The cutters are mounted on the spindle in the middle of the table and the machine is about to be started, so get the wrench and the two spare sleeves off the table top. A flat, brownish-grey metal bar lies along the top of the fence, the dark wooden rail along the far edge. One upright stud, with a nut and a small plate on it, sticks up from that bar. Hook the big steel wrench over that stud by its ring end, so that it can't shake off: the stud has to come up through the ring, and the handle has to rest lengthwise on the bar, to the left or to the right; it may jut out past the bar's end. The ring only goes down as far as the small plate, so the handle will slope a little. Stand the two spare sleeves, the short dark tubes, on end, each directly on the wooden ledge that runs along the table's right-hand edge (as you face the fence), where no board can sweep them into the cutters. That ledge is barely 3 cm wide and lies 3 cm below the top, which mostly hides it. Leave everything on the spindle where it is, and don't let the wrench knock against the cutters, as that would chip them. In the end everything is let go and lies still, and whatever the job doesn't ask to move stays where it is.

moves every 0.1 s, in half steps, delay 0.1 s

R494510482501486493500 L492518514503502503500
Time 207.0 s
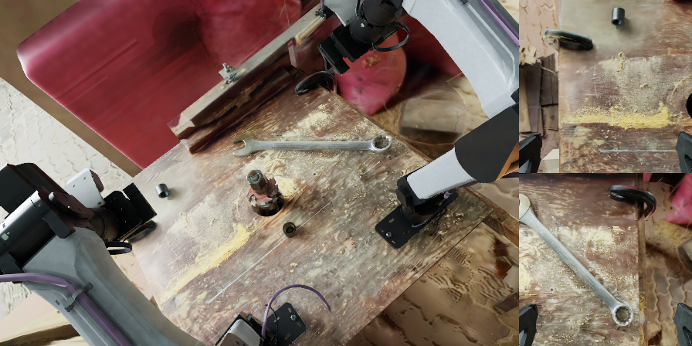C558 R520615379472587540581499559090 L409615298471588538580501559090

R485522465503470487500 L486536527506502505500
R473542432504444475500 L474562548511504509493
R466554408506424467500 L466570565517506517493
R460562391510404459500 L456570580524508522490
R459570382514392454500 L447564588528506525494
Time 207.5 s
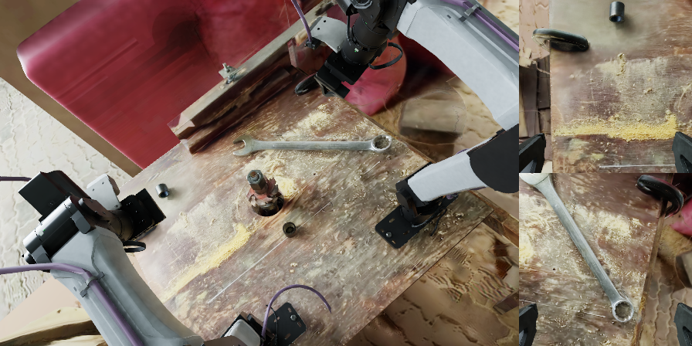C558 R513623366471590532554489583090 L406632304472587539582501557082

R460574381517386450500 L442558595532506528492
R463574383519386448500 L441560599532506528494
R461570392522386451500 L440566600530508527491
R463570399523388452500 L440564600531506525494
R460574406526390454500 L439560602533508526492
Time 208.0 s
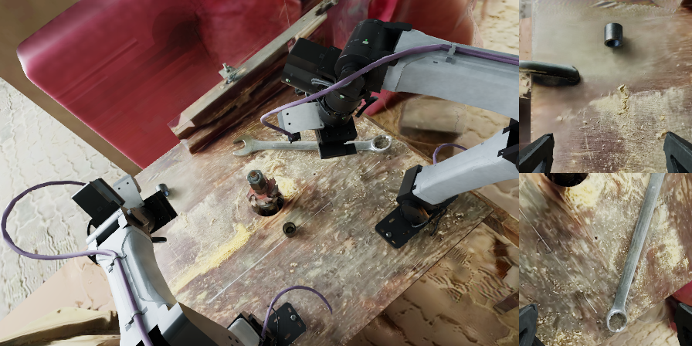C558 R502635342477595520482475595090 L399650316465580549584504554072

R455576410528388456500 L441558602534508528494
R450582416529388457492 L445554600533508526492
R444586419530386460492 L450548598533510526494
R442592428531388461487 L457528586531508525494
R440594434530388463491 L464514574528508523500
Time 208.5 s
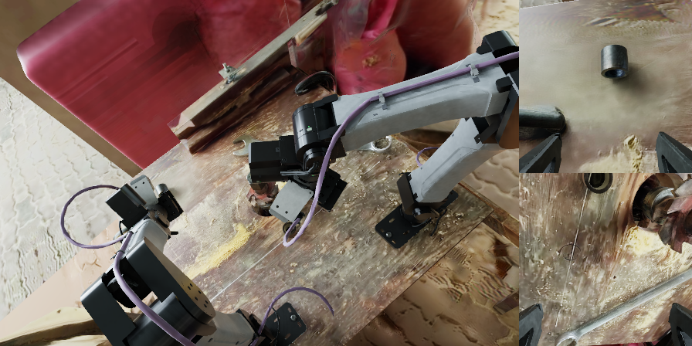C558 R490652321487597521416478550081 L390669330460571558586506551062

R443586444528398468488 L475498557523506519500
R449578452525406472493 L482494545519506515500
R462560464522424476493 L491492534514506511500
R472546475518438481500 L494496526509506508500
R481528485514454486500 L499498520506506505500
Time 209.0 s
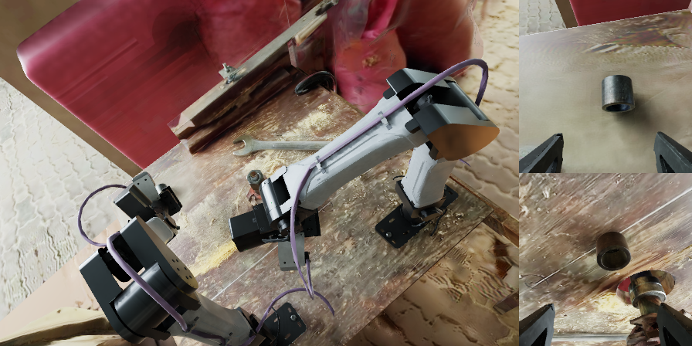C558 R479669309490595528401492493066 L385673337455562565586508551060

R488516490512466489500 L503498515505506504500
R495508493509474489500 L504496514503506503500
R498506496508480491500 L504498514503504503500
R503504500508486491500 L506498512
R506502499506490492500 L506498512
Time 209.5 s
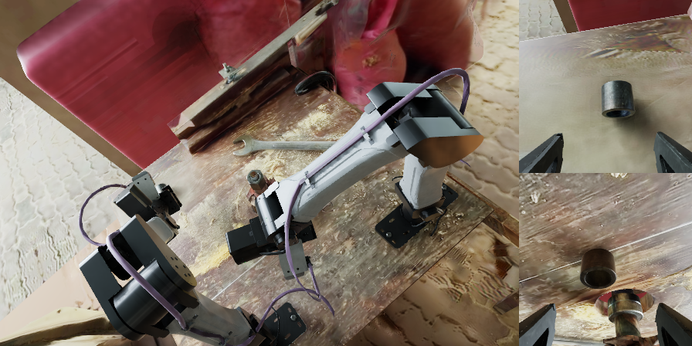C558 R476672306488595530403495476065 L384672338455560566586508551060

R509500502506494492500 L504500511
R509500502506494492500 L502500510
R509500502506494492500 L502500510
R509500502505494491500 L504500508
R510500500505494491500 L504500508
R512500502505496491500 L504500508
R512500502505496491500 L504500508
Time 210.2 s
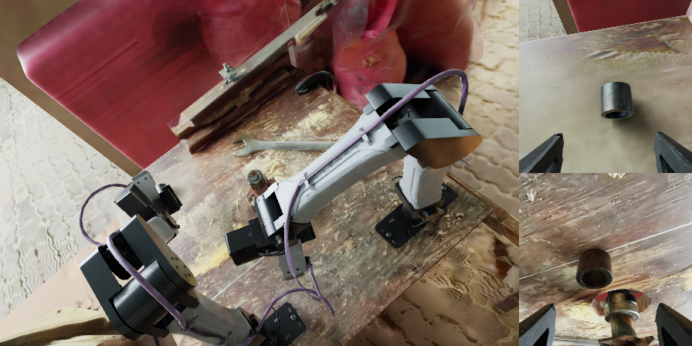C558 R475672306487594530403495474065 L385672339455560566586508551060

R512500502505496491500 L504500508
R512500502505496491500 L504502508
R512500502505496491500 L505502507
R513502503505496491500 L502502504
R513502503505496491500
R513500503503496493500
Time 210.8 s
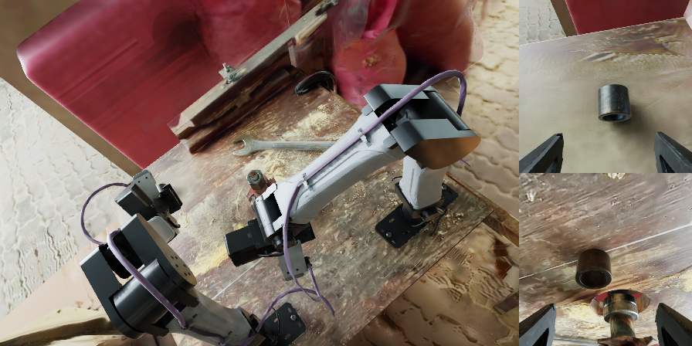C558 R475672306488594531404496474065 L385672339455559567586508550060

R510500503505498494500
R510500503504498495500
R510500503504498495500
R510500503
R510500503
R510500503
R509500505
R507500503
R506500502
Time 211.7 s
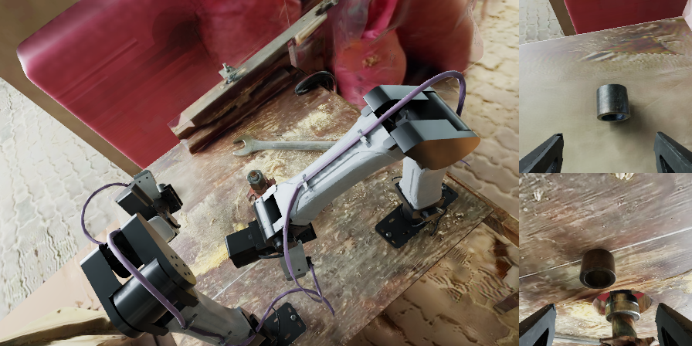C558 R476672306489594532404498473065 L385672339456559567587508549060

R506500502
R504500501
hold
R502522510 L493514512
R502542520 L487528523
R502560527 L482538532500498500500
R502566530 L482534532502496501500
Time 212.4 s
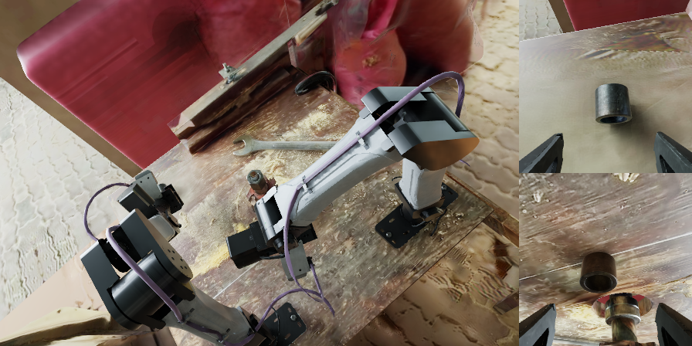C558 R477675307490594532404499472065 L384676341457560567587508549060

R494552526 L483518527505494504500
R491538518 L481510523506494505500
R492528514 L481506521505492504500
R497526513 L479506519505492504500
R500524516 L482506516503492503500
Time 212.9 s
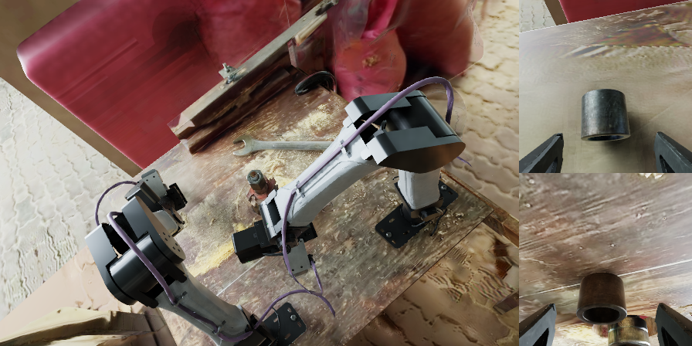C558 R476683310490594532404499471065 L383683346457560567587509548060

R503520515 L487504510503494500500
R504518514 L489504507503494500500
R507518513 L488504508503494500500
R507518513 L488506508503494500500
R507516513 L489506507503494500500
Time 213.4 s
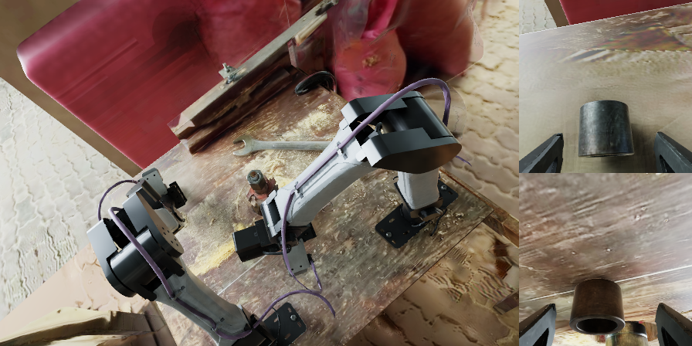C558 R475685310489594532404498471065 L381685348456559567587509549060

R508512512 L491504505503494500500
R508510512 L492500504503494500500
R508510512 L493498505502494501500
R508510512 L495496503500494500500
R510510510 L494498501501494498500
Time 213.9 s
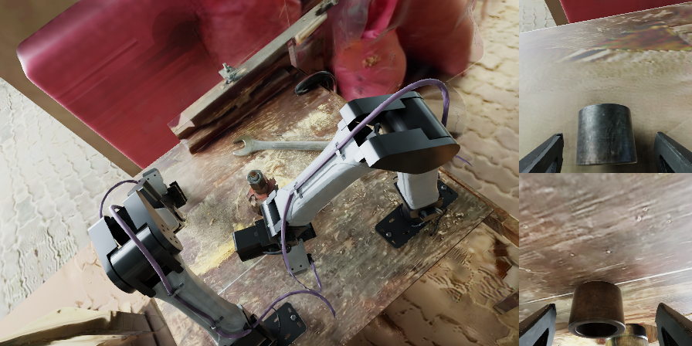C558 R475685311489594532404498471065 L381686349455559567587509549060

R510510510 L494500501501494498500
R510510510 L494502498501494498500
R510510510 L494502498501494498500
R510510510 L494500498
R508508509 L494500498
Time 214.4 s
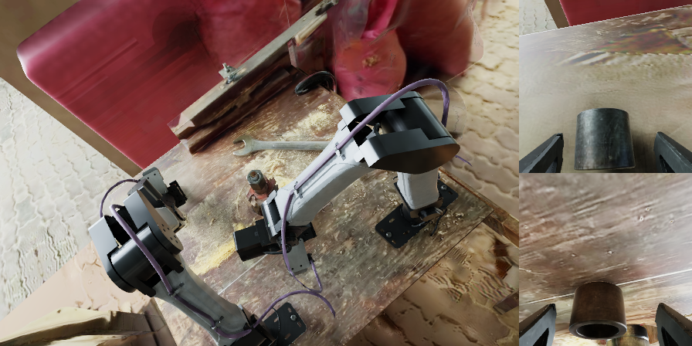C558 R475685311489594532404499471065 L380685349455559568586509549060

R503506505 L494500498
R500502503 L494500498
L494500498
L494500498
hold
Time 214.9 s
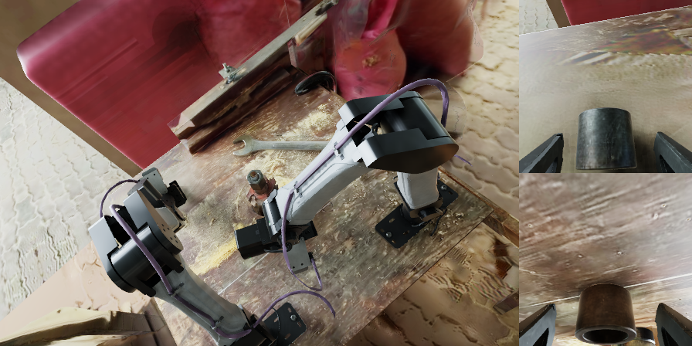C558 R476686312490594532404499472065 L380685349455559567586508551060

hold
hold
hold
R500500500500500500460 L500500500500500500460
R500500500500500500460 L500500500500500500460
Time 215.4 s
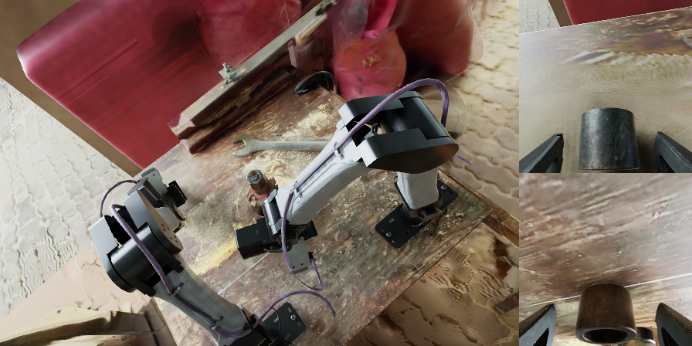C558 R476686312490594532404499472056 L380686349454559567585508552051

R500500500500500500460 L500500500500500500460
R500500500500500500466 L500500500500500500466
R500500500500500500466 L500500500500500500466
R502500501500500500466 L500500500500500500466
R507476498 L503478497
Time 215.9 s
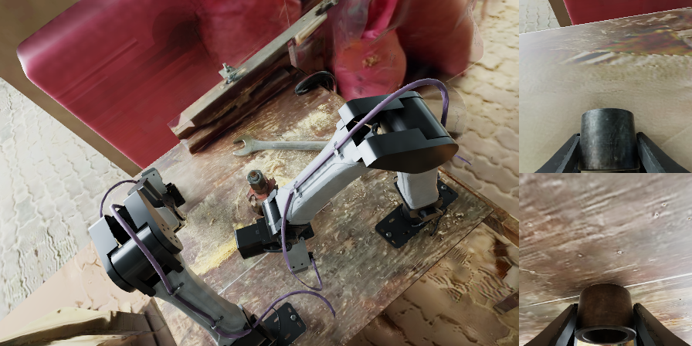C558 R476686312490594532404499472034 L380686349454559567585508552035

R511452496 L505454497
R525406497500506500490 L517418495498496490490
R531362497497512503490 L527384496498492480490
R556354527492548509490 L536384506500484464490
R589372556488582511490 L544408512502478450490
R619416582483612505490 L555458505496472435490
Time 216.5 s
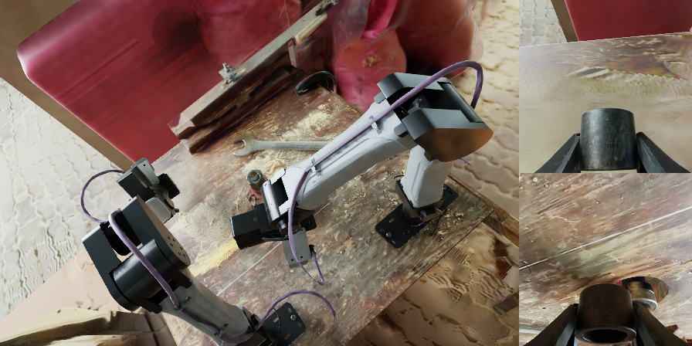C558 R480669314490594532402495482034 L382672351457563564583500556035

R628444593480630502490 L567498493490470423490
R617468584480634502490 L574506488488468419490
R606480572481636505490 L573502492490468417490
R589486561482636506490 L572502496488466419490
R576488559482636509490 L574510498485466419490
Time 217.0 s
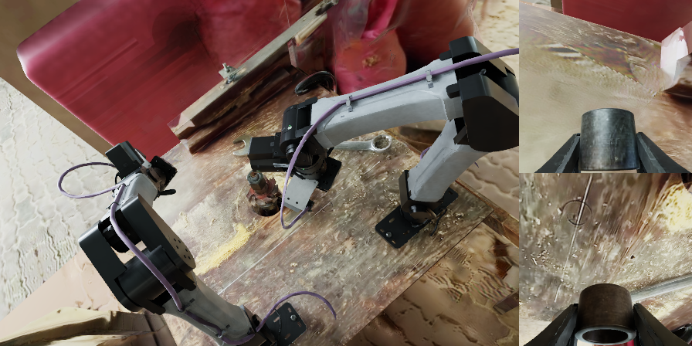C558 R500660336510597524420493560034 L390666354474578557565470570035

R566492555484634510490 L577518493480464420490
R556494555487634510490 L582518491477462420490
R546494555488634511490 L580514490476458422490
R537496556490634510490 L580510490472456423490
R532496562490636510490 L578510489470456425490
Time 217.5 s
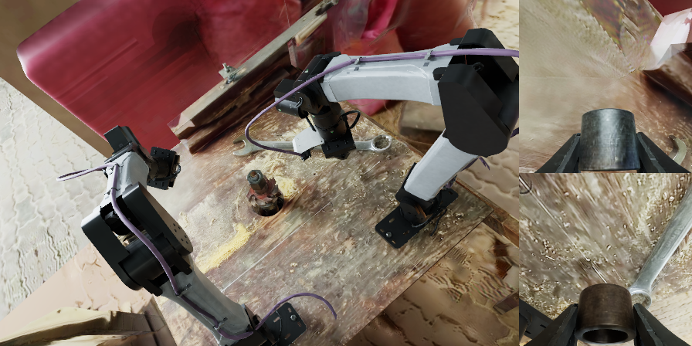C558 R515661352519598503497497600034 L400668357498588547529456585035

R531498563491636508490 L578510489466454427490
R531498566489636507490 L579512484464454427490
R531498566489636507490 L579510484460454429490
R532500569488636506490 L581508483458454428490
R532500572488636503490 L582506481458454428490
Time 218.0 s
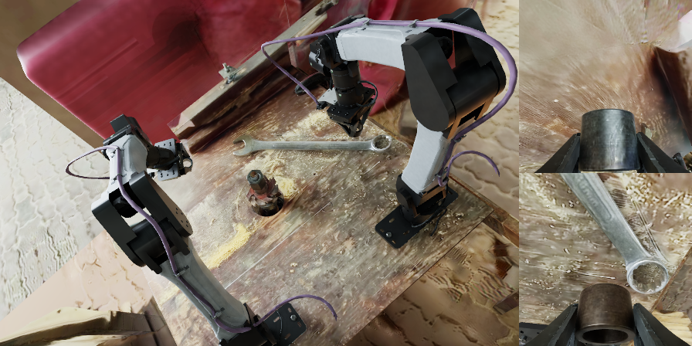C558 R526664368512598483575502566034 L408670362520591536489465593035

R532502575486636502490 L580512477458456431490
R534502576484638500490 L578518476459460433490
R535502577482638501490 L564534474467470448490
R535502577482640501490 L553546476474480462490
R533516578480636499490 L541544474481488472490
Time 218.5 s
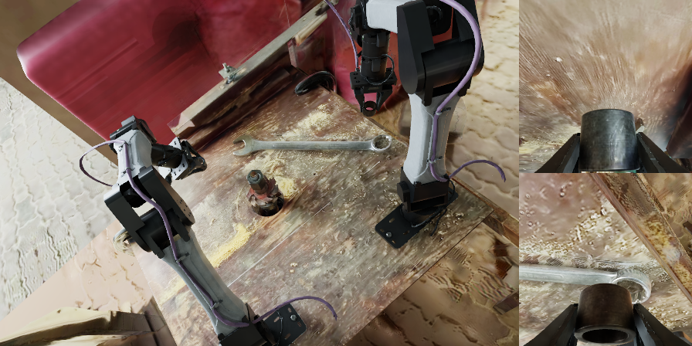C558 R538668385494596473599502486034 L416675363539587528460489591035

R530528575479632501490 L533542478486494479490
R513556551483598502490 L528534481490498484490
R497576533490566502490 L527526483491500485490
R483578517497536503490 L528520481491500485490
R478576511501520506490 L528518478491500485490
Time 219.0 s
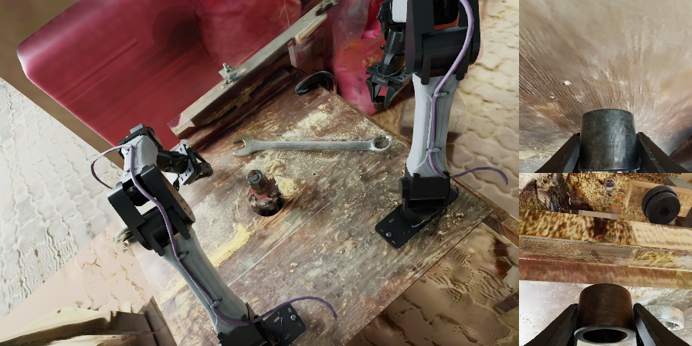C558 R546680395479594472571495430034 L417682363542587527456493590035

R480558512503512505490 L529518477491500485490
R482542513505508504490 L529520477491500485490
R475522508505506504490 L528514478491500485490
R470510499503506505490 L528510478491500485490
R463504491502504504490 L526508477488500486490
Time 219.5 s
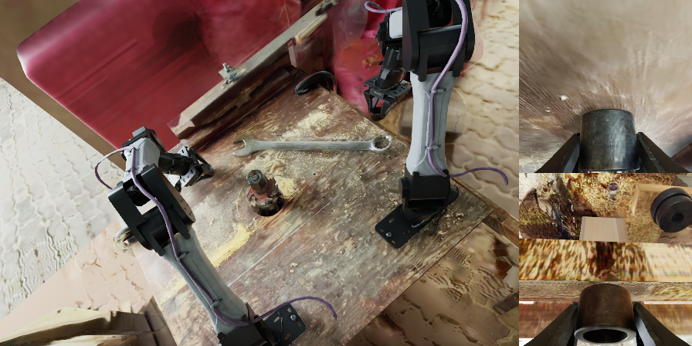C558 R545691395477594474567495426034 L418684363542586528456492589035

R462500490501504506490 L527508476488500486490
R468498498502504504490 L527508476488500486490
R476496504505504504490 L527508476488500486490
R482500506503504505490 L527508476488500486490
R482502503502504504490 L528508474488500486490
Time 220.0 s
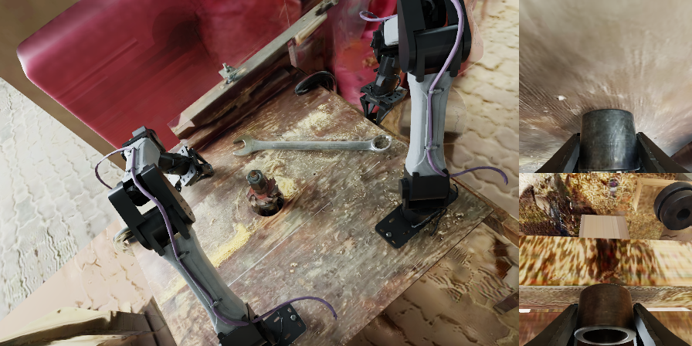C558 R542693393477594473567495426034 L418684363542586528456492589035

R482502503502504504490 L528508474488500486490
R482502503502504504490 L526508474487500487490
R483502505502504504490 L523508475489500488490
R483502505 L523508475489502488490
R483502505 L523508475489502488490
R483502505 L522508476488502490490
R483502505 L522506476488502490490
R483502505 L522506476489500488490
R483502505 L522508476488500490490
R483502505 L522508476488502490490
R483502505 L522508476488502490490
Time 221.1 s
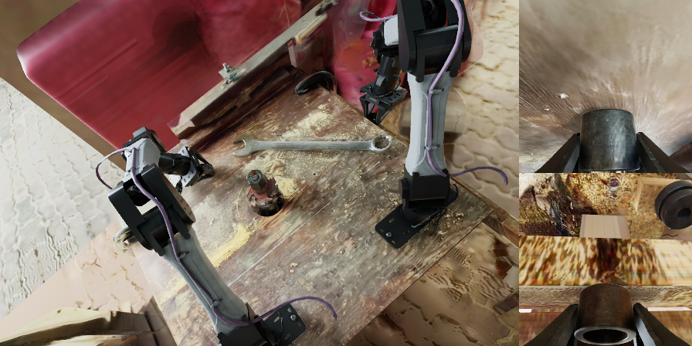C558 R542693393477593473566495425034 L418684363543585529455493589035

R483502505 L522508476488502490490
R483502505 L522508476488502490490
R483502505 L522508476488502490490
R483502505 L519506477489502491490
R483502505 L515506481492500494490
R483502505 L508506486494500495490
R483502505 L506506489
